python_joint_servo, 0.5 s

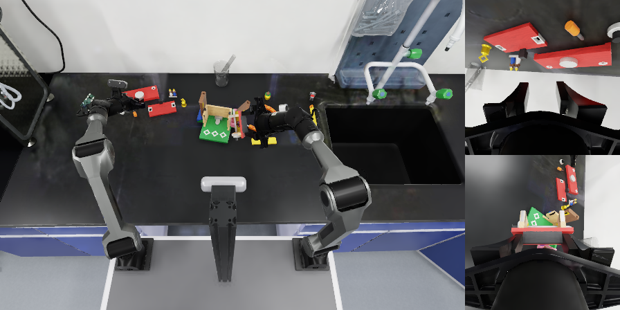R joints 15 92 -72 45 44 60, 380 -84 247, 43 60 -67, 78 13 61, 58. L joints 17 134 -103 -61 34 72, 603 368 107, 74 -29 -61, 26 95 -14, 38. Camera -199 -12 1038, 50 -2 -87, -1 -100 2
right.servo_j([0.265, 1.607, -1.258, 0.790, 0.770, 1.050])
right.gripper.move(0.058)
left.servo_j([0.302, 2.341, -1.789, -1.072, 0.599, 1.262])
left.gripper.move(0.038)

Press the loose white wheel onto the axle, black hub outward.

right.servo_j([0.313, 1.628, -1.311, 0.725, 0.809, 0.899])
right.gripper.move(0.017)
left.servo_j([0.392, 2.410, -1.849, -1.005, 0.559, 1.296])
